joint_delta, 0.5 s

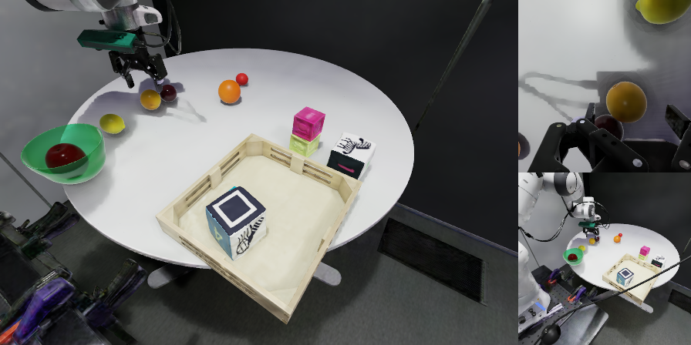R joints 8 47 14 -92 -15 136 10, 649 227 65, -2 -1 -100, -33 94 -1, 88. Camera 249 -425 444, 58 37 -72, 55 -84 1

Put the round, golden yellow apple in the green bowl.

R508539490516495534502500
